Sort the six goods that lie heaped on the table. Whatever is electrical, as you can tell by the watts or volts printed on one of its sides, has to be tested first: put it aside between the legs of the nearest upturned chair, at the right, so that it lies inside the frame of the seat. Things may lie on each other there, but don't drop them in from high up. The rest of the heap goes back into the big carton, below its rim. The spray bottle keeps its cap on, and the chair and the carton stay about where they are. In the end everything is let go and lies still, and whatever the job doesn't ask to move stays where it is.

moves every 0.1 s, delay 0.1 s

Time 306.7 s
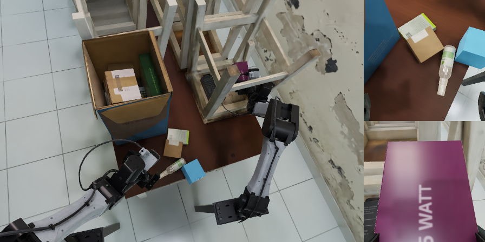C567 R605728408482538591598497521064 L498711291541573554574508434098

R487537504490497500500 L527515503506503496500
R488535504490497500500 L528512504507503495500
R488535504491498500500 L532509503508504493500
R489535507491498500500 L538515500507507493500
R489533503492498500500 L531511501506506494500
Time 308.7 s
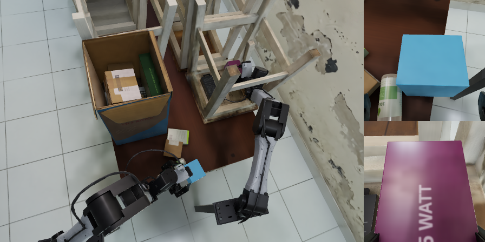C567 R604742420480558579597499525064 L534742285564563544551508414098

R489539495495499500500 L516503502502503496500
R489536494496499500500 L513502501502503496500
R489535494496499500500 L513502502502503496500
R488535495496498500500 L513502502502503496500
R488536496496498500500 L515503503502503496500
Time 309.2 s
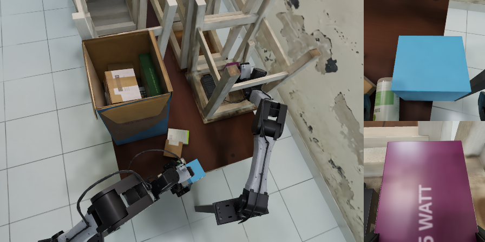C567 R604745420480559578597499525064 L536745286565562544550508414098

R488535495496498500500 L513503502502503496500
R488534494496499501500 L512501501502503496500
R488532493496499501500 L510499500502503496500
R488531494496499501500 L510497500502502496500
R488531494496499501500 L510497500502502496500
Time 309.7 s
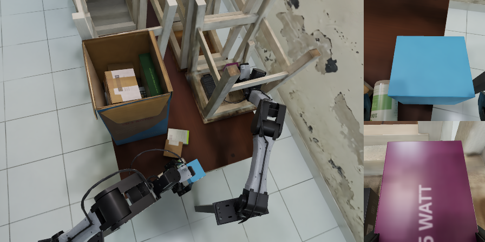C567 R604746421480559578597499525064 L537746287565562543550508414098

R488531494496499501500 L509497500502502496500
R489528493496499501500 L508498500502502497500
R493518495 L505498500
R499504499 L503499500
hold
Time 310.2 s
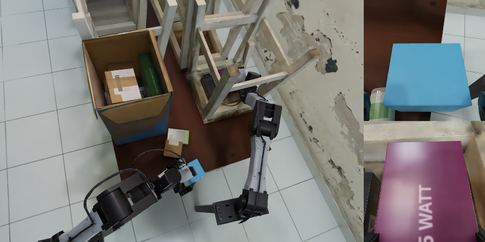C567 R600754419479562575596500527064 L540745287568560544549508413098

hold
hold
hold
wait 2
R501500500501500500527 L504506501499501501500
R501500500501500500527 L509512502499502501500
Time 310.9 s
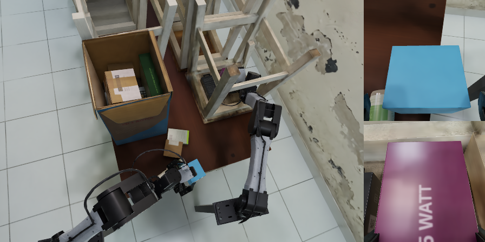C567 R600754419479562575596500527069 L540745287568559544548508413098

R501500500500500500516 L513519504
L512524504
R500502499 L510524504
R500502499 L509522504
R499492503503499501500 L507518503
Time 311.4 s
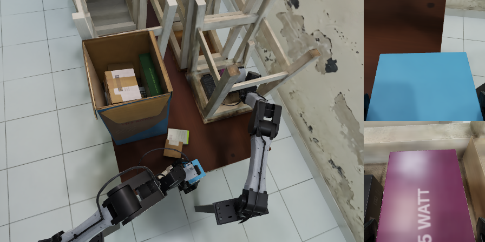C567 R600754420479562576596500526090 L546752290570558543547508412098

R497483507506499502500 L505517502
R496471512510498503500 L502515501498500503500
R494462515513498504500 L500514500498500503500
R494454516515497505500 L497511499498500503500
R493448518517497505500 L496509498498500503500
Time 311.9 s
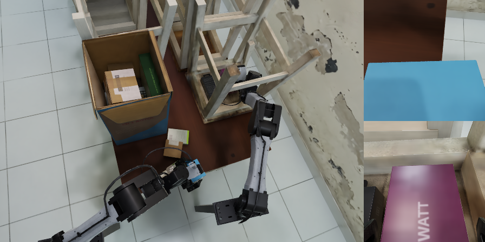C567 R600750422478556580596500527090 L550755291570557543547508412098

R494447517516497504500 L495508497498500503500
R494445517516498504500 L495507498498500503500
R496453513512498503500 L495507498498500503500
R497458511510498501500 L495507498498500503500
R498463508508498500500 L496507497498500503495
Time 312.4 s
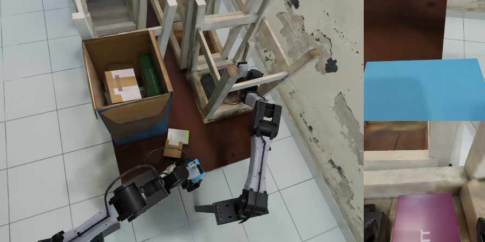C567 R599743425474545585596502528090 L550756291570557543547508412098

R498465508507499500500 L496506498498500503495
R499466507506499500500 L497505499498500502490
R499467507506499500500 L498503499499500501490
R499468506505499500500 L499501500499500501490
R500472506505499500500 L500500500500500500490
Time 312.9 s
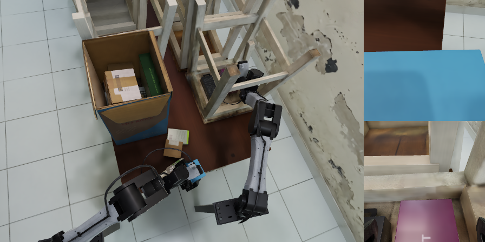C567 R598740426474543586596502528090 L549757290569559542546508412085

R500482504503499500500 L499500500500500500490
R500496501 L499500500500500500490
R500507498 L499500500500500500495
R500509498 L500500500500500500495
R500509498 L500494498500500501495
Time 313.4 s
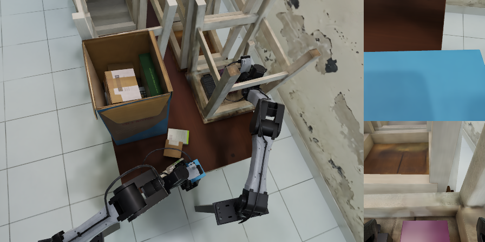C567 R598732428473538588596500530090 L549757290569559541546508412083

R500509498 L499487497500500501505
R500508498 L499478495
R500508498 L499471494
R500508498 L500467494
R500508498 L504465497
R500508498 L507462501503499496500
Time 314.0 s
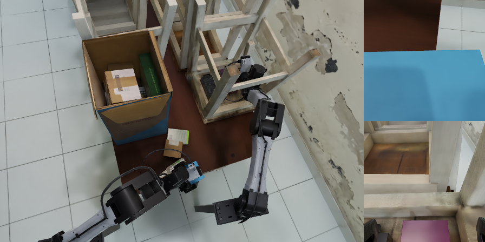C567 R598732428473538588596500530090 L547756288567564539545507411083

R500507499 L507462503503498495500
R500506499 L507463504503498495500
R500505499 L507464504504498495500
R500504500 L507464503504498495500
R500504500 L506464503504498495500
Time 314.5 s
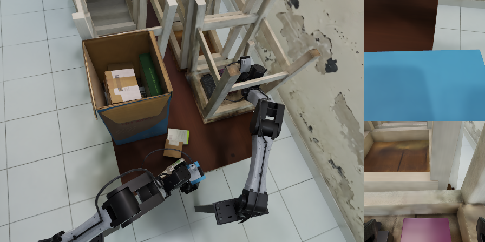C567 R598733428473539588596501530090 L548752287567564538544507411083

R500504500 L506465504504498495500
R500504500 L506467506504497495500
R500504500 L506470506504497495500
R500503500 L505472506504497495500
R500503500 L505472506504497495500
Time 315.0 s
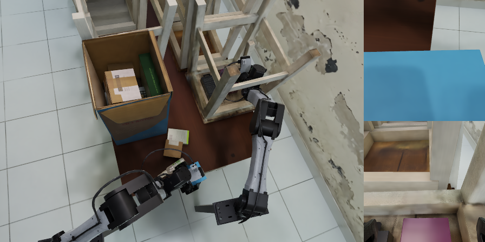C567 R598733428473540588596501530090 L548750286567564538544507410083

R500503500 L505472507504497495500
L507474507504497494500
L506480506503498495500
L503490504502498497500
L501496503
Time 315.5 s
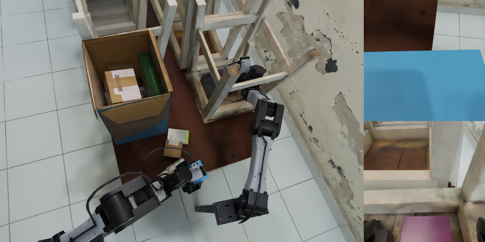C567 R598734428473540588596501530090 L549744287568561540545508411083

L501498502
L502497502
L502498501
hold
hold
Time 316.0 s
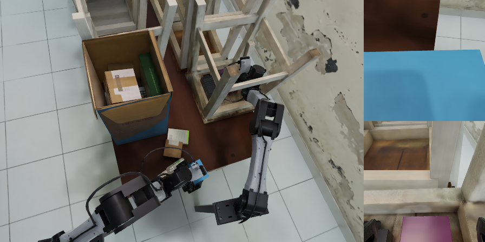C567 R598734428473540588596501530090 L549743287569560541546508412083

hold
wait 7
L497495501499499501500
L494489502500497501500
L491481504500495501500
L489472506500493500500
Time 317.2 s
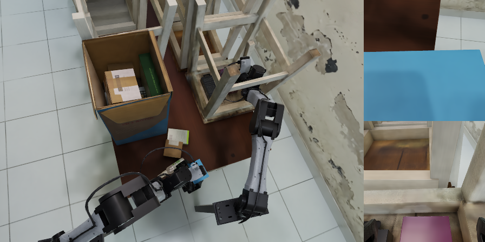C567 R598734428473540588596501530090 L549742287569559542546508412083

L488465508500492500500
L485464508500490501500
L479459509499488503500
L473455511499486504500
L469448513499484504500
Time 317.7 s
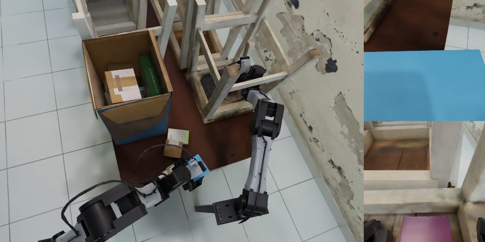C567 R598734428473540588596501530090 L546726290566556550555509417083

L468445513499483504500
L465446515499482505500
L462449516498481506500
L460451518497481507500
L461447521498480507500
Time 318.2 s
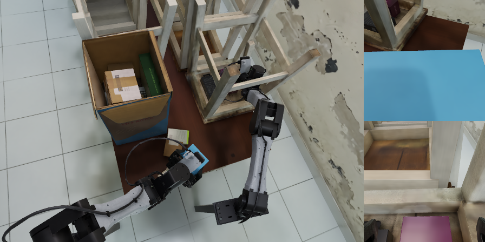C567 R598734428473540588596501530090 L538700294557553563569509428083

L464440524499480505500
L464436525500480504500
L462438525500480504500
L459440525499480505500
L457442527499480506500
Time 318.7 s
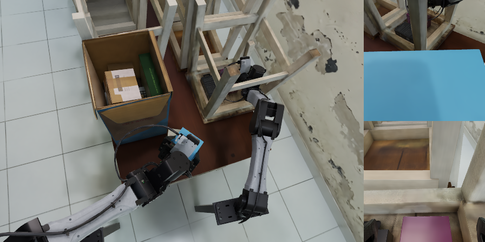C567 R598734428473540588596501530090 L528674303543551574583510445083

L456443528499480506500
L454445530498479506500
L452447532498479506500
L453456536497480506500
L455472541495482507500
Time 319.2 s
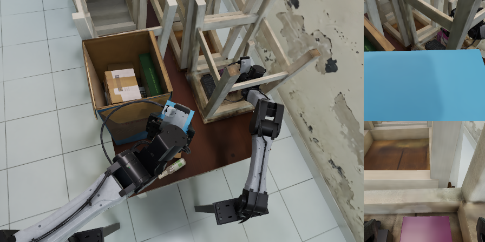C567 R598734428473540588596501530090 L516646316526547584593509466083

L460496541492484509500
L463510539491486509500
L468513533491489508500
L470510533493489506500
L470506535494490505500
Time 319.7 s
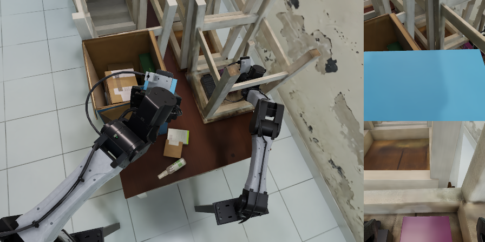C567 R598734428473540588596501530090 L504638332510550586598511483083

L470506537495489504500
L476509527495492504500
L476514526494493504500
L475517528494492503500
L471516536495491502500
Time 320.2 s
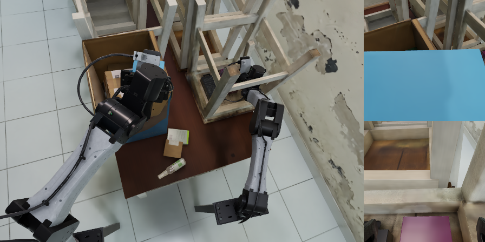C567 R598734428473540588596501530090 L495637345500551586599512493083

L476516528495493502500
L477521527495494502500
L478523527496495502500
L476524533497494501500
L480521528497495501500
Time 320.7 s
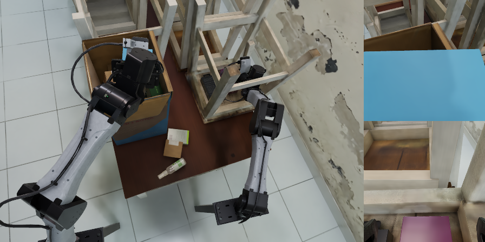C567 R598734428473540588596501530090 L486641356491552585599512503083

L482522530498496500500
L483522530500496499500
L480525534501496498500
L483521529501497498500
L483526529500497499500
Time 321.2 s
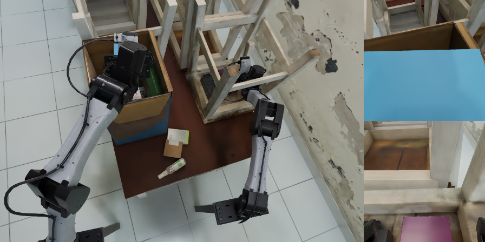C567 R598734428473540588596501530090 L477648366484553584599512511083

L484532530499497499500
L484537532498497499500
L481543534497497500500
L480541534498497499500
L485526527
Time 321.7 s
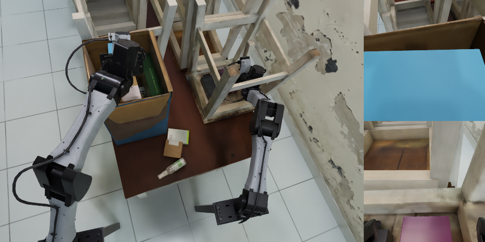C567 R598734428473540588596501530090 L470660376479554581598513517083

L489520523501499499500
L492519522501499499500
L496525520500500500500
L497533516497500501500
L496531512496501501500
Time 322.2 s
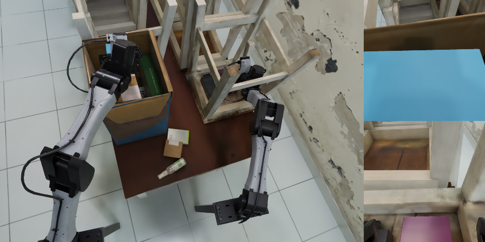C567 R598734428473540588596501530090 L467668382477554581597512519083

L496530510496501501500
L496526509496501501500
L496526508496500501500
L496528507495500501500
L496527507496501501500
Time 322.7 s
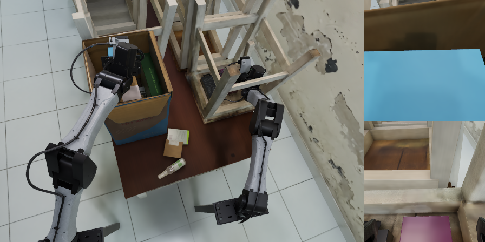C567 R598734428473540588596501530090 L467674384477556579597513519083

L496523507496501501500
L496522506496501501500
L496525506496501501500
L496524506496500501500
L496521506496500501500
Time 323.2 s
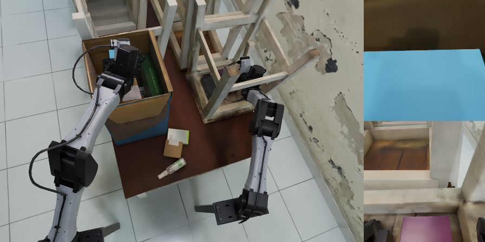C567 R598734428473540588596501530090 L467678384476558578597514519083

L495520505496501501500
L495517505497501501500
L495513504
L495513504
L496513504
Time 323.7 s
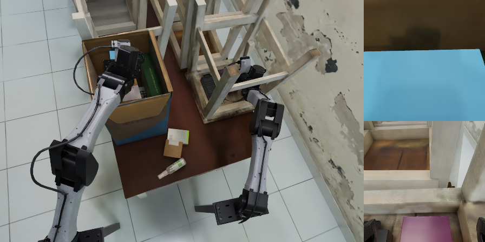C567 R598734428473540588596501530090 L467680385476559577597515519083

L498510503
L500504502
L502496501
L502496501
L501496500
